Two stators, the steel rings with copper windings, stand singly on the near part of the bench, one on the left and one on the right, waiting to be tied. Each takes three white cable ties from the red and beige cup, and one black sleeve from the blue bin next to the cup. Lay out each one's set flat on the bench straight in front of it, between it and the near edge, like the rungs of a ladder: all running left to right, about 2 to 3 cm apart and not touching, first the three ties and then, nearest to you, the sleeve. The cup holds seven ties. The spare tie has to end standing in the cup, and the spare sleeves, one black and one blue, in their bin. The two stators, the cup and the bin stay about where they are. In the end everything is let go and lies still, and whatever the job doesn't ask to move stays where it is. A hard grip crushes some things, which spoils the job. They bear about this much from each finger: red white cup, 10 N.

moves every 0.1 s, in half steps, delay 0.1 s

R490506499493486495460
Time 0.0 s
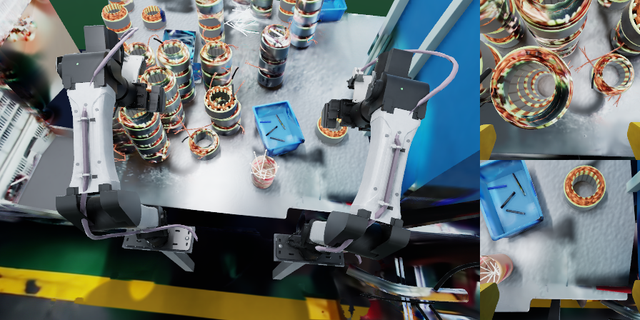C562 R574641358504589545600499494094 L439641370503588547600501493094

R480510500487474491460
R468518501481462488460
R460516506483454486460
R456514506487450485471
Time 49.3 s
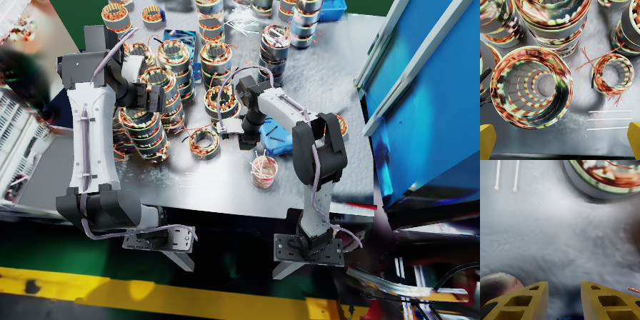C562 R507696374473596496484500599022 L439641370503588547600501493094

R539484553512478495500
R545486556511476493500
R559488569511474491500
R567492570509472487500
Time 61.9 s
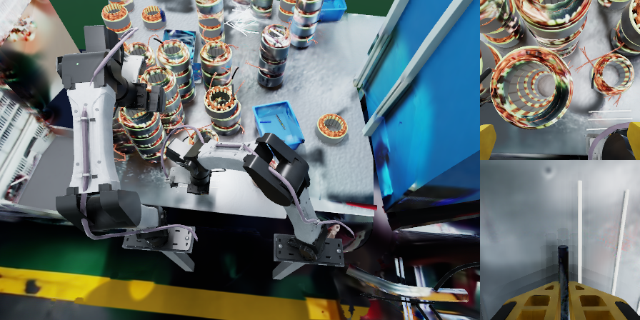C562 R470716338488599501503499600003 L439641370503588547600501493094

R506510477
R506510477
R506510477
R502506482
R501502488
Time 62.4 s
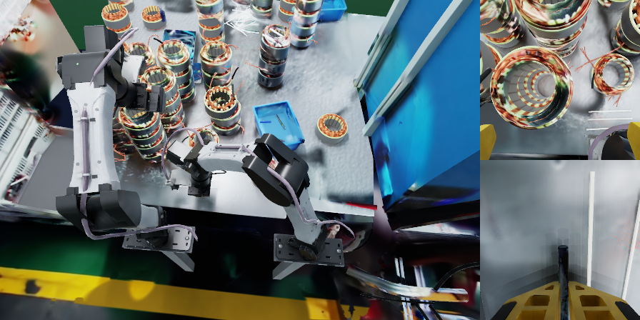C562 R471717336489599500503500600003 L439641370503588547600501493094

R499498494
hold
R498496500
R498496500
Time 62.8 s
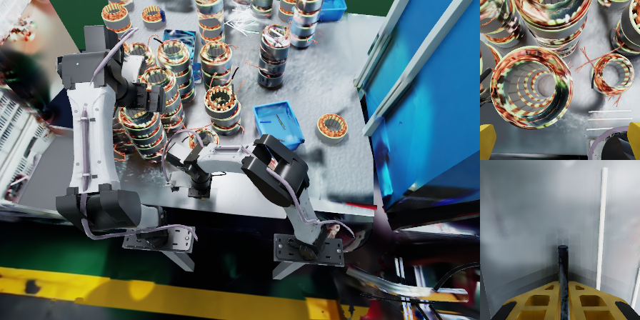C562 R471718335489599500503501600003 L439641370503588547600501493094

R498496500
R498496500
R498496502
R498496502
R498496502
R498496502
R500496502
R498496502
R498496502
R498496502
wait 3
R498496502500500500518
R500496502500500500518
R498496502500500500512
hold
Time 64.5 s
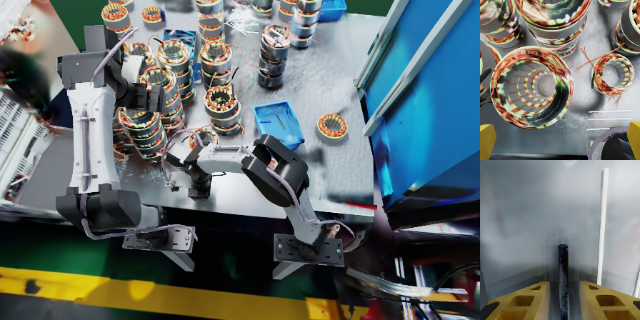C562 R471718335489599500503501600020 L439641370503588547600501493094

R498496502
R496496502
R494488505502500504500
R492480505505500506500
R490468505505500510500
R489458507507500511500
R497454510499512508500
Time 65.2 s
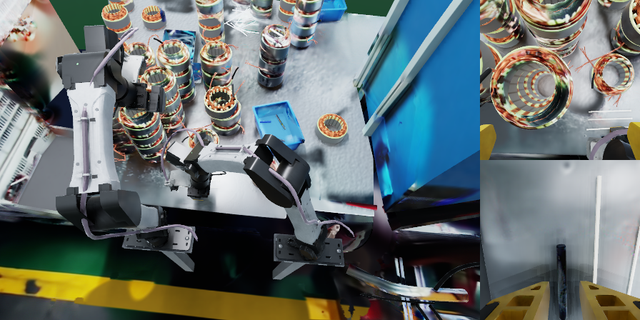C562 R470714336486599501503499600020 L439641370503588547600501493094

R505454512490524505500
R512452517484538503495
R518448526482548504495
R523446530482554506500
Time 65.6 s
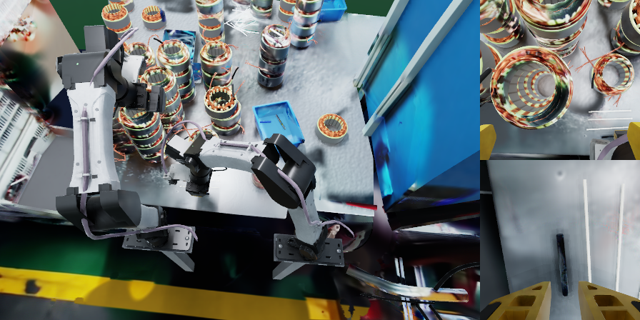C562 R471708337486599497516505599015 L439641370503588547600501493094

R523446530485554507500
R526448526484556505500
R528450526484556505500
R530452523484556505500
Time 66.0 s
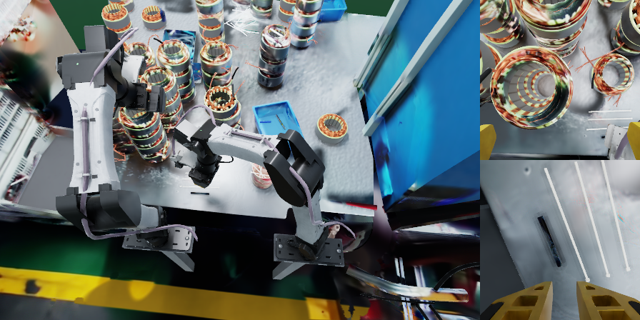C562 R476700341484598493541513590015 L439641370503588547600501493094

R532454523484558503500
R534456521484558503500
R532458521484558503500
R534460519484556503500
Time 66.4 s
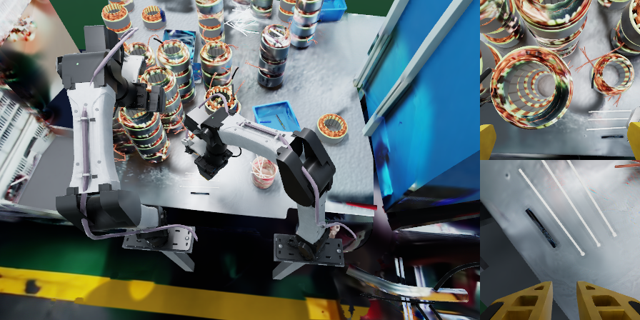C562 R482693344481598490564520574015 L439641370503588547600501493094

R534462519484556503500
R534464517484556503500
R534466517484558503500
R534468515484558503500
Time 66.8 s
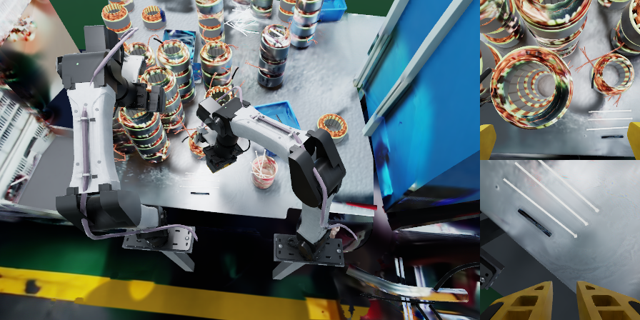C562 R488688346478597487582526552015 L439641370503588547600501493094

R535472513482558502500
R537476509480556502500
R537480507480556500500
R537482505480556500500
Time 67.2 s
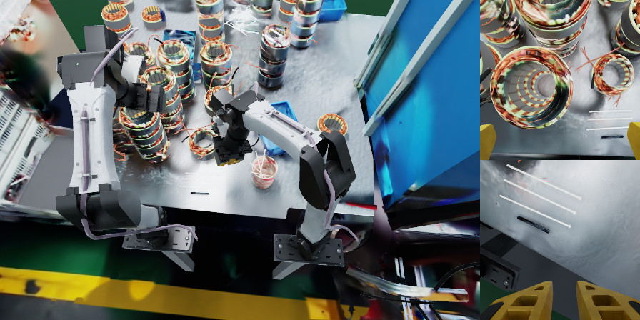C562 R494683348473595486592529525015 L439641370503588547600501493094

R538486502478556500500
R538492501478556500500
R542498498476556498500
R543504492472554497500
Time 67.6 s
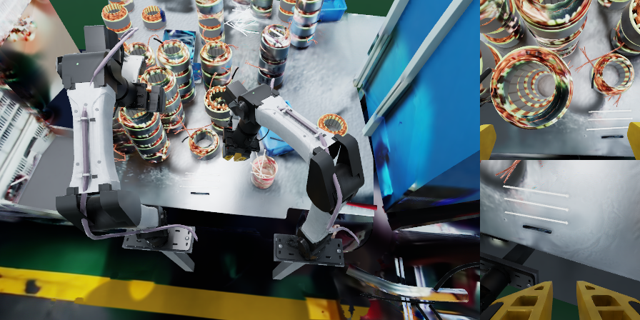C562 R499679349468594487595532497015 L439641370503588547600501493094

R543508492472554497500
R541510490472554497500
R541510488472554497500
R541512488472556497500
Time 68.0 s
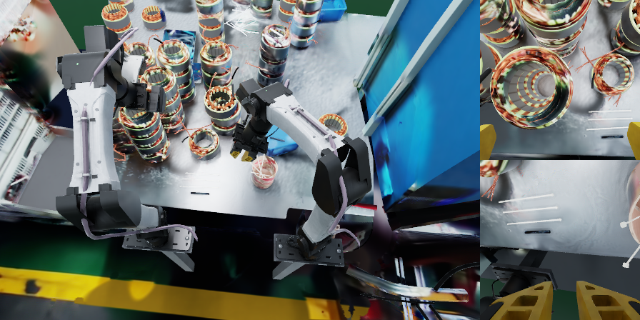C562 R505678349464592485590530469015 L439641370503588547600501493094

R539516488472556497500
R539518486470554497500
R537520487470554497500
R535522487470554499500
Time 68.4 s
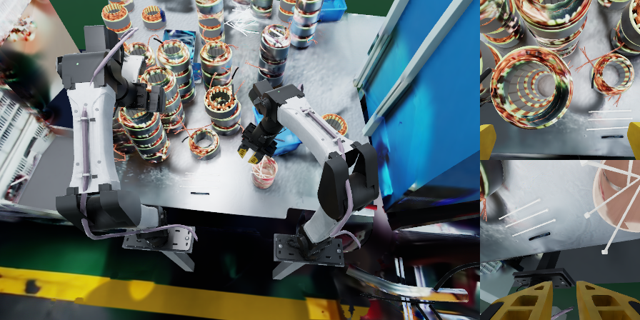C562 R511679348460591485579525443015 L439641370503588547600501493094

R533524485472552501500
R525520486476540500500
R519520490480536502500
R517522492482534502500
